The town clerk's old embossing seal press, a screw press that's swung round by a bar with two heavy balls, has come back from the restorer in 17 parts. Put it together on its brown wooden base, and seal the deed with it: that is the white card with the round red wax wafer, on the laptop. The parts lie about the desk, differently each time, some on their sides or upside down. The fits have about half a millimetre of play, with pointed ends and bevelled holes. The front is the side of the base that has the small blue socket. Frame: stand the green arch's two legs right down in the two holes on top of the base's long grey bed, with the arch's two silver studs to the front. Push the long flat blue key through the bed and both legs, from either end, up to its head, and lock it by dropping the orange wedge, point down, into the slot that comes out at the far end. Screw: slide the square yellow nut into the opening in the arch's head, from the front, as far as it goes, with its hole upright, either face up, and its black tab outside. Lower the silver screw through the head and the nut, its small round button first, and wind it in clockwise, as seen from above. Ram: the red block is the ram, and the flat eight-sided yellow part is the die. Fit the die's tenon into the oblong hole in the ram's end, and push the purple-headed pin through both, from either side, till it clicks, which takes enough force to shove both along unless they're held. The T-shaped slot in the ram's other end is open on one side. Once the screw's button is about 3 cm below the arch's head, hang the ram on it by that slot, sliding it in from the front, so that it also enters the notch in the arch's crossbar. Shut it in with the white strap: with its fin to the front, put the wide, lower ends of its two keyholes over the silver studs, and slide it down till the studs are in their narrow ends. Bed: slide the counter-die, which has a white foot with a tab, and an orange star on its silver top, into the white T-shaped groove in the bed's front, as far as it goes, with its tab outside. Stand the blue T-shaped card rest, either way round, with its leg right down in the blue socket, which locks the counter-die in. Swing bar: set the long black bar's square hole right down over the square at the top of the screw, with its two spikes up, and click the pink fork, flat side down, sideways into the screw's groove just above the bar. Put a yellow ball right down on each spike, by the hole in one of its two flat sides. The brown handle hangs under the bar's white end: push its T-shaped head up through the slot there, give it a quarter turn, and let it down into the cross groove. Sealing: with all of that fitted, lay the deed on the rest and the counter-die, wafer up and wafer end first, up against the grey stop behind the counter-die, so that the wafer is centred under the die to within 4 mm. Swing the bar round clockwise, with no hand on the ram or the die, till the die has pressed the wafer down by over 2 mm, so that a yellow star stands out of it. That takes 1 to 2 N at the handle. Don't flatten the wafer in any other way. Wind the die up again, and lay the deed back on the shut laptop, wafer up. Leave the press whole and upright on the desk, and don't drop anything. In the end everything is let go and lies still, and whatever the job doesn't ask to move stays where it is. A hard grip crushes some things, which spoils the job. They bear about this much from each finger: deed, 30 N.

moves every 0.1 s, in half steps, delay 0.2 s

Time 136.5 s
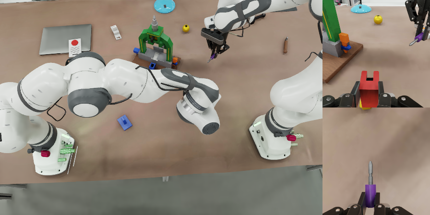C565 R564748438496596474432516571016e619607381 L533745396495550586600500506029e436647338

R491510396463550488490
R497528401463550488490
R497540406465550489490
R489546422470540492490
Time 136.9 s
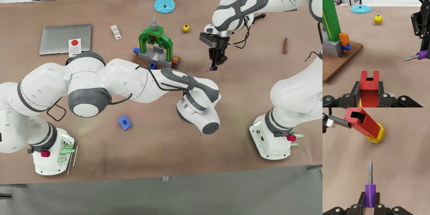C565 R562749416490586450465544583016e619607381 L533745396495550586600500506029e436647338

R480546438476532493490
R470534460484522495490
R466524476492512498490
R470510492
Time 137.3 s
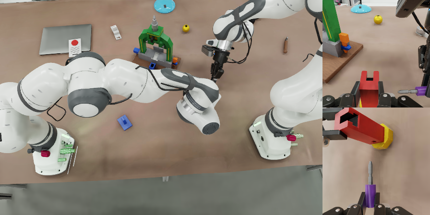C565 R559758401480575437492562578016e620611387 L533745396495550586600500506029e436647338

R476502498
R488500500
hold
hold
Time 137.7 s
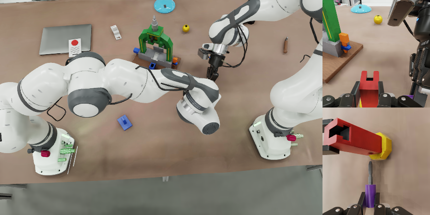C565 R554760399479574437495564577016e619614391 L533745396495550586600500506029e436647338

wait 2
R497500498
R492500498
R487500499
R482500499
R486500501499500502490
